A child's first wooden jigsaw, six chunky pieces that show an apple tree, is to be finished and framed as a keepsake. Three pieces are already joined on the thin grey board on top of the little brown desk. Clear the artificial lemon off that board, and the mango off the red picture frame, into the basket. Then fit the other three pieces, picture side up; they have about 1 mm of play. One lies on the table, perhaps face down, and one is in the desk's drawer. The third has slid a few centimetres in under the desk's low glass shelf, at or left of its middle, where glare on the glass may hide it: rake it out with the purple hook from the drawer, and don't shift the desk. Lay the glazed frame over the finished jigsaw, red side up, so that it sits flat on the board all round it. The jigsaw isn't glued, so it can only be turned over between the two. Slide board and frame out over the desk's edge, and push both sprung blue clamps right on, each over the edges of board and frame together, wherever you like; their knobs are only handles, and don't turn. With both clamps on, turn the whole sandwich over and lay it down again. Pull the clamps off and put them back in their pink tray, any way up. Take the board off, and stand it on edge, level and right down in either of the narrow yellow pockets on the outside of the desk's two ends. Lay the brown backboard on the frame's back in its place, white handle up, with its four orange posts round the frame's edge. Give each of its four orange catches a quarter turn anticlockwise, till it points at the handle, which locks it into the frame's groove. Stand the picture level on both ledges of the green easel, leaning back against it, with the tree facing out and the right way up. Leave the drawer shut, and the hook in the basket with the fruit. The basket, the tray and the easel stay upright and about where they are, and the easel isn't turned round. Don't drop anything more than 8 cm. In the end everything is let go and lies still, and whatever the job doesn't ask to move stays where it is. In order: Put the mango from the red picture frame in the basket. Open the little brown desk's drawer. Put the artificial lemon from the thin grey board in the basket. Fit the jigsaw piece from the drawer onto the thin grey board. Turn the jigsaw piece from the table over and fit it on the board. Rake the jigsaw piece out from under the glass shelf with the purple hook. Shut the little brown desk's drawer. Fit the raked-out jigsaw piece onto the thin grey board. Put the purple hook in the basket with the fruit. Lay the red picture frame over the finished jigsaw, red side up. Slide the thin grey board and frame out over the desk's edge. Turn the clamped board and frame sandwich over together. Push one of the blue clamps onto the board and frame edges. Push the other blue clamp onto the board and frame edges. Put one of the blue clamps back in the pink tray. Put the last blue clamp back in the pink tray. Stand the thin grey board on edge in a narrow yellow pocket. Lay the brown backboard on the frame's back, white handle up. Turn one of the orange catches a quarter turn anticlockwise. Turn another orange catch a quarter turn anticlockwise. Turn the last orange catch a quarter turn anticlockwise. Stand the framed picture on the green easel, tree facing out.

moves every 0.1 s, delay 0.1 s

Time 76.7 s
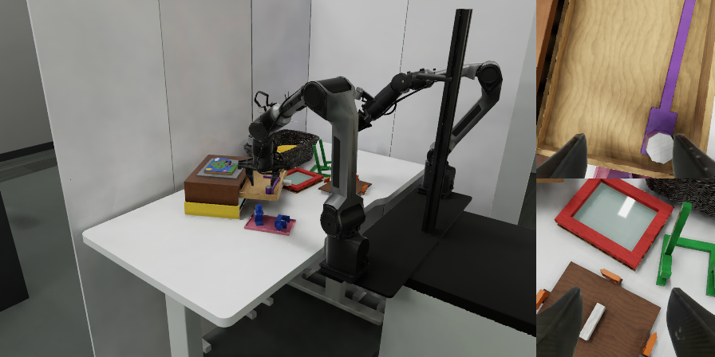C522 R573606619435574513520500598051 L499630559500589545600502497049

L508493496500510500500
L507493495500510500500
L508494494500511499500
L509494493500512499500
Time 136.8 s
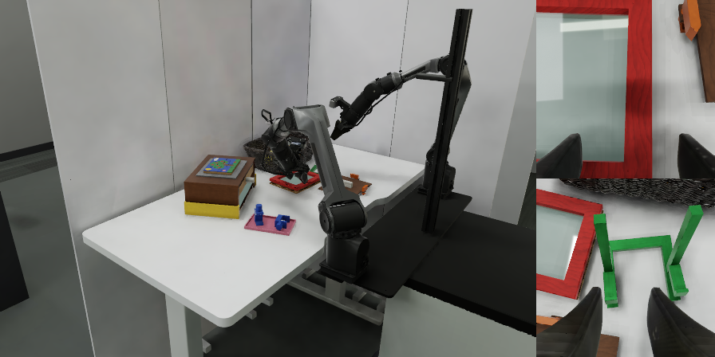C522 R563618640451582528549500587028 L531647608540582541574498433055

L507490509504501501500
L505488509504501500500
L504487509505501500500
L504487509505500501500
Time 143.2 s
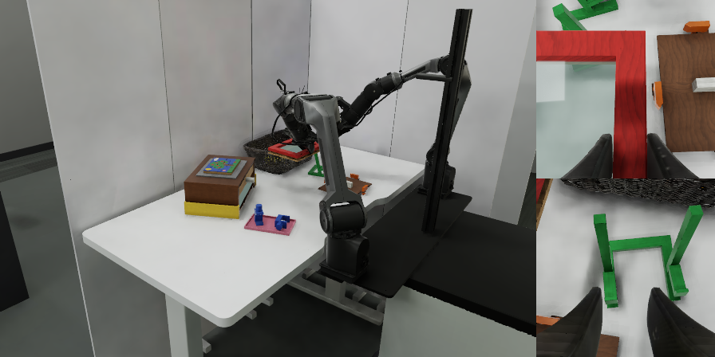C522 R563618640451582528549500587028 L538620611539579546576500435019

L455481492502490502490
L457483492503490502490
L456484489503490501490
L455485487503490501490
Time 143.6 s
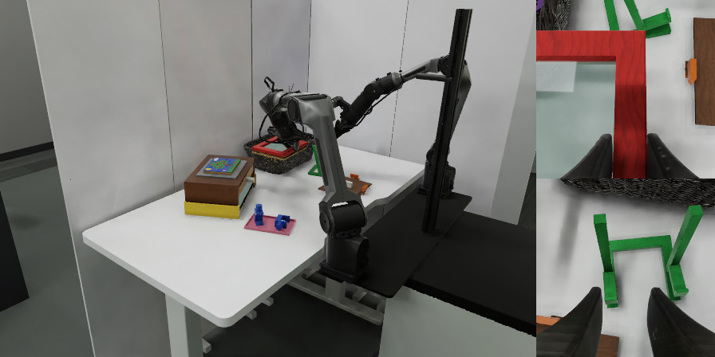C522 R563618640451582528549500587028 L524618609534580550582501443019

L457487487502490501490
L458487485502490501490
L459486484502489501490
L461486483502490501490
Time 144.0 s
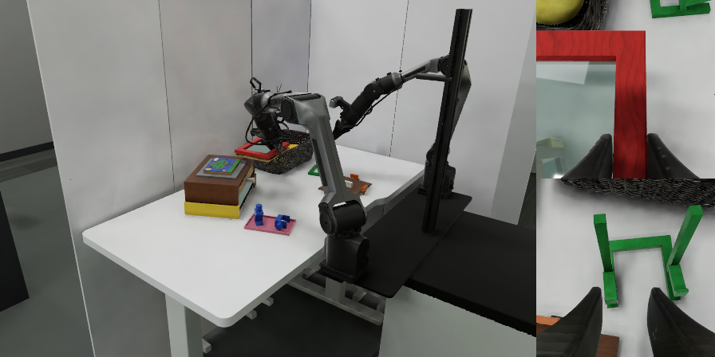C522 R563618640451582528549500587028 L510618604528580553588500453019

L461487481502490501490
L459488478501489501490
L462488478501489500490
L464487477501490500490
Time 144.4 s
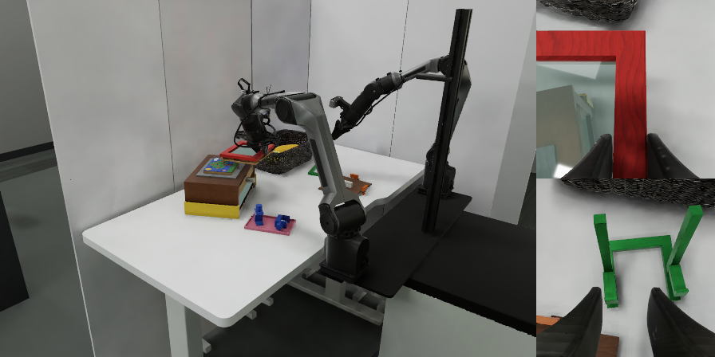C522 R563618640451582528549500587028 L498618598522581555593500463019

L468487478501491500490
L473487480501492500490
L478488483501493500490
L485488487501495500490
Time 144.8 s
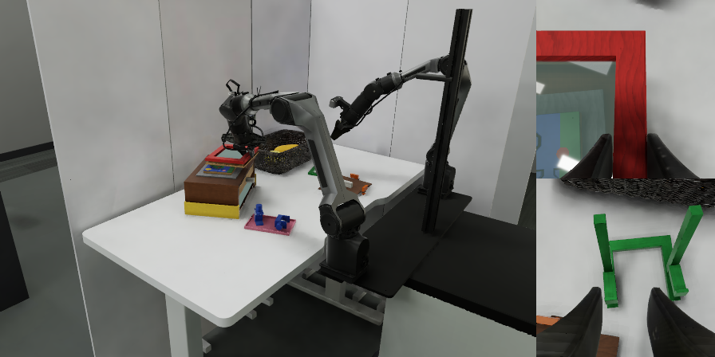C522 R563618640450582528549500587028 L487618592517581556596499472019

L489491490501496500490
L492493492501497501490
L492494492501497501490
L492494494502497501490
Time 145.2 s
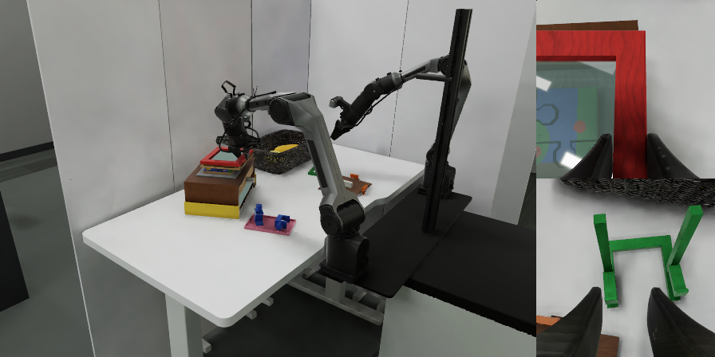C522 R563618640450582528549500587028 L484619589516582555597498476019

L490493495503497502490
L490493496503497502490
L489494495502497502490
L491494495502497502490
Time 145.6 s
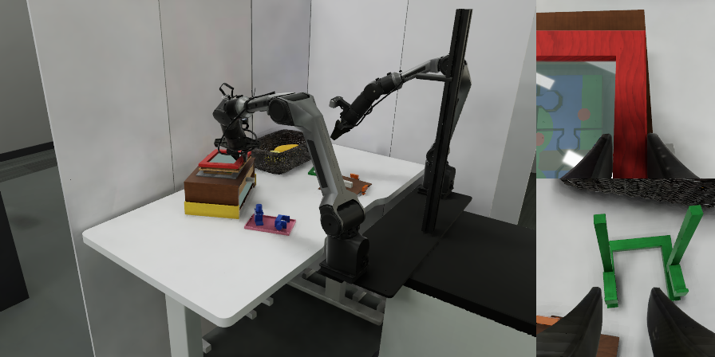C522 R563618640450582528549500587028 L483620588515582556597497477019

L493493496502497501490
L494493497502498501490
L495493498
L495492498
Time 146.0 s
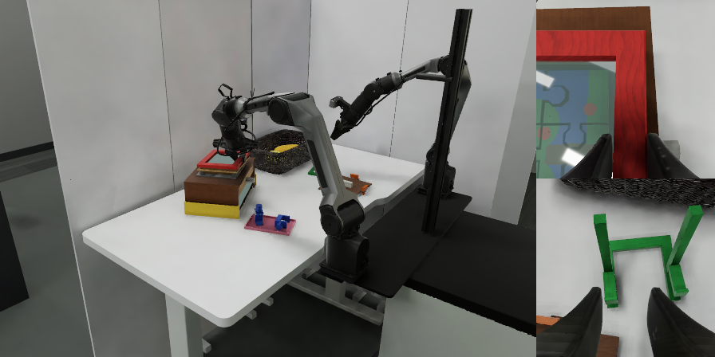C522 R563618640450582528549500587028 L482620587514581556597498478019

L496493498
L497493499
L498493500
L499494501
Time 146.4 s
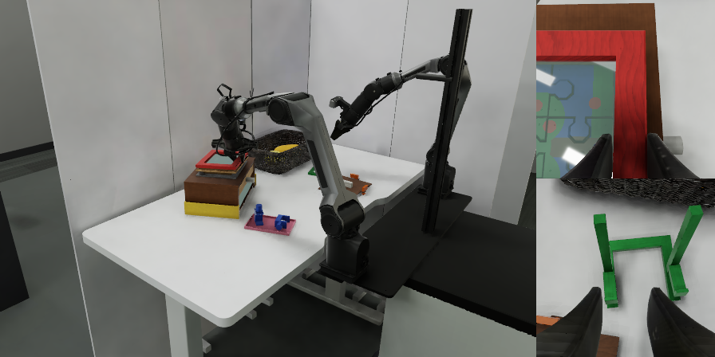C522 R563618640450582528549500587028 L481620586514581556598498479019

L500496502
L500498501
hold
hold
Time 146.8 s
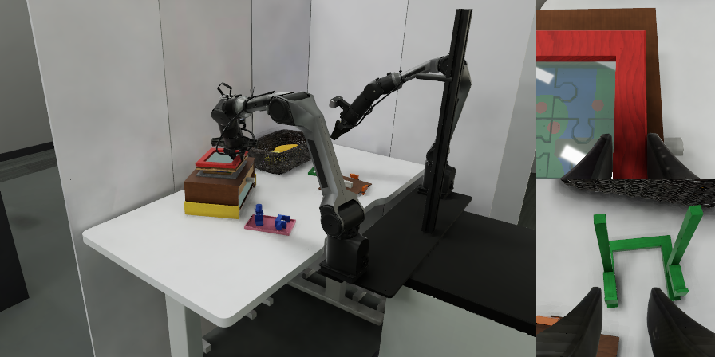C522 R563618640450582528549500587028 L480619586513581557598499479019

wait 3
L499502501
L498503502
L498505503
L497507504
L497507504
L497506503
L498503502
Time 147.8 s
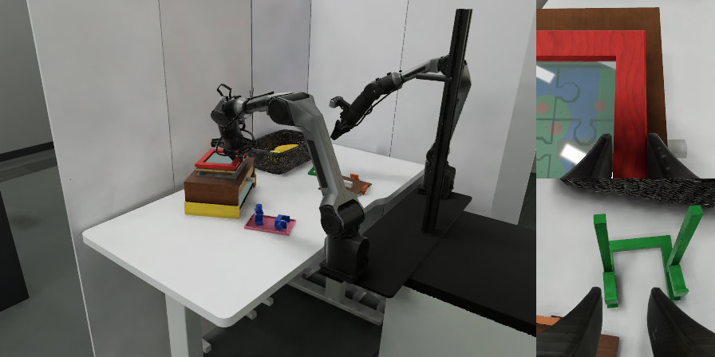C522 R563618640450582528549500587028 L480620587513581557598499480019

L498502502
L498502502
L498502502
hold
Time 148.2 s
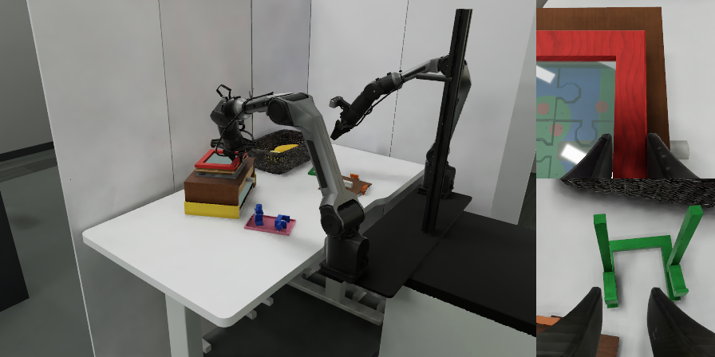C522 R563618640450582528549500587028 L480620587513581557598499480019

hold
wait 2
L502499500500499500490
L504499500
L504499499
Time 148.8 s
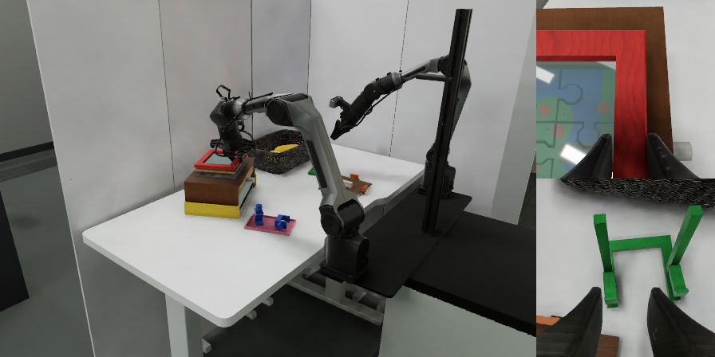C522 R563618640450582528549500587028 L479621587513581558598499480019

L505500499
L505499499
L504498499
L504498499
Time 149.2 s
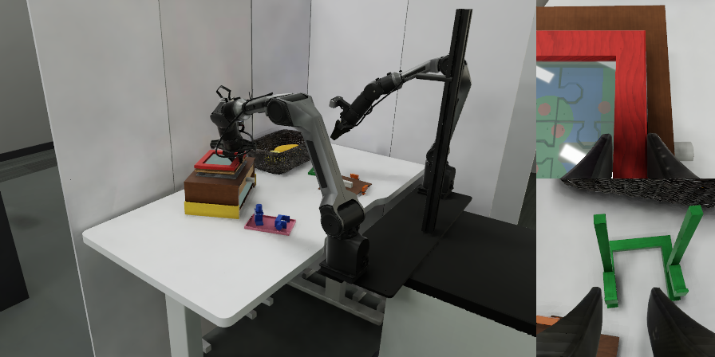C522 R563618640450582528549500587028 L479621587512581558598499480019

L504498499
L503498499
L502499500
hold
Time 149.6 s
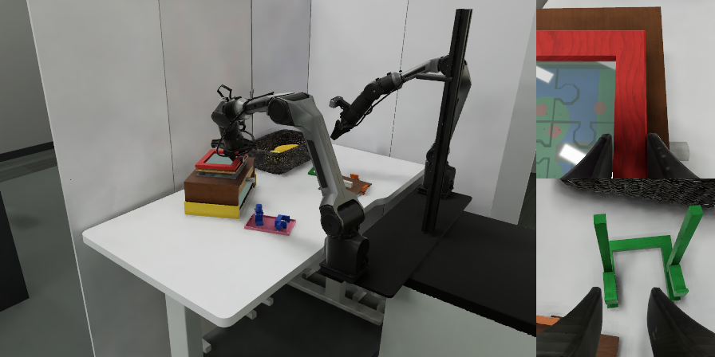C522 R563618640450582528549500587028 L480621587512581558598499480019

hold
hold
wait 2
L499501500500499501490
L499502500
